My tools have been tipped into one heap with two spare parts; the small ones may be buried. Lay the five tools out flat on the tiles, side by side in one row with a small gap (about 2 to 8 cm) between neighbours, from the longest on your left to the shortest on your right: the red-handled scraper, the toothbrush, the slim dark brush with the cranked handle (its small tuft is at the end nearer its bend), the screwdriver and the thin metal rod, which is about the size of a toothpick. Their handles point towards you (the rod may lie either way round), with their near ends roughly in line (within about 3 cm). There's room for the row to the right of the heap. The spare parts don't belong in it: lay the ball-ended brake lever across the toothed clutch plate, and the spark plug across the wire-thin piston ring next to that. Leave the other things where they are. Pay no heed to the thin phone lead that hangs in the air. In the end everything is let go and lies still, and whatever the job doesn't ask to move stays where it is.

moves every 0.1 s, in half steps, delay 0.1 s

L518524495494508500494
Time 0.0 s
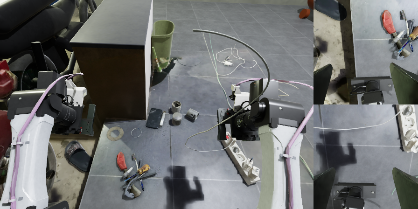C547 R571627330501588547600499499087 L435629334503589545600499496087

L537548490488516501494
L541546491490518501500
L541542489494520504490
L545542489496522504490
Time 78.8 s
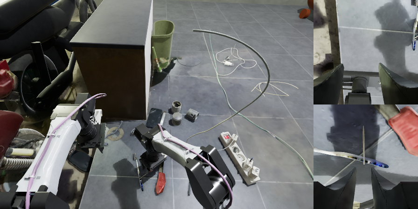C547 R494692324500600499562500422022 L442656330499598521600500508052

hold
hold
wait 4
R508520501
R512536499498500498500
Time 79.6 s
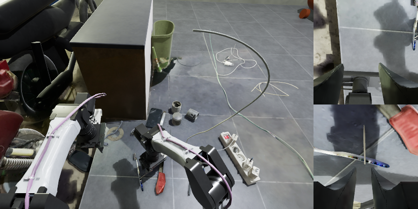C547 R494692324499600500562500422022 L442655330499598521600500507052

R520548493494502494500
R529554486491502491500
R529548488492502494500
R527540490494502494500
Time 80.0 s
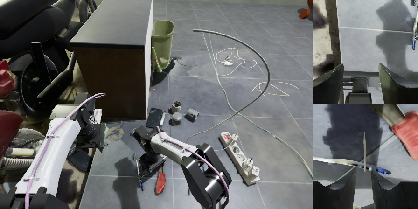C547 R494698324500600499562499422022 L442655330499598521600500507052

R525528490496500496500
R518526493
R512524497500500498500
R508526499
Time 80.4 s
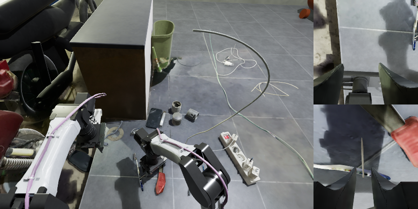C547 R494700324500600499562499422022 L442655330499598521600500507052

R508526497500498498500
R510526495
R514522493
R517520489
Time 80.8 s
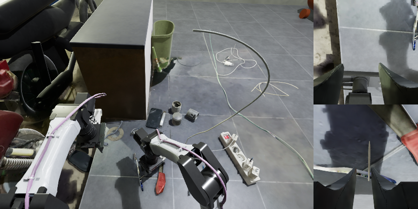C547 R493701325499600500562501422022 L442655330499598521600500507052

R517518489
R517516489
R517516489
R517516489
R514512493
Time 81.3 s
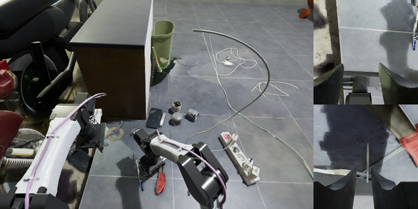C547 R494702325500600500562500422022 L442655330499598521600500507052

R508508497
R506504500
R504502500
hold
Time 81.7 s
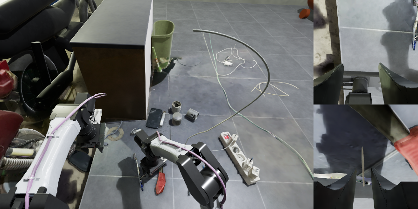C547 R495703324501600499562499422022 L442655330499598521600500507052

hold
R500500500500498500478
R500500500500500500478
R491462511506500504491
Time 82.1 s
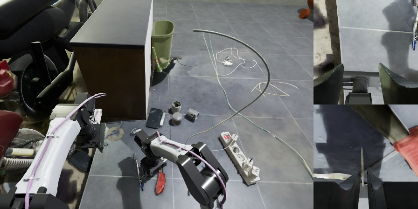C547 R495703324501600499563499422002 L442655330499598521600500507052

R483424523509500509500
R489418513506500506500
R494418506506500504500
R496436504506500504499
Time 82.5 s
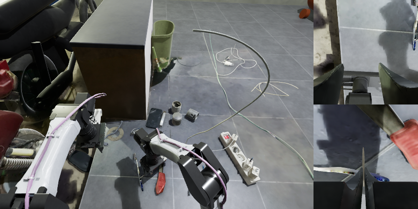C547 R496698322503600496563495422002 L442655330499598521600500507052

R489452511508500506499
R485458517509500509499
R487460515509500509499
R487460515509500509499
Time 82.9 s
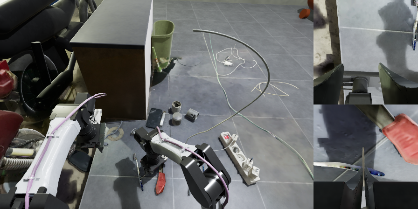C547 R496697322504600496563495423002 L442655330499598521600500507052

R487460515509500509499
R489464513508500506499
R492478507506500504499
R496492502
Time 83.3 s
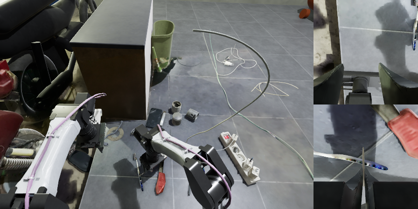C547 R495693324501600500563499422002 L442655330499598521600500507052

hold
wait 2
R530504494498496498499 L518522497494500500500
R561506490498492496499 L536544494488498499500
R571510482496488496499 L543554491486498501500
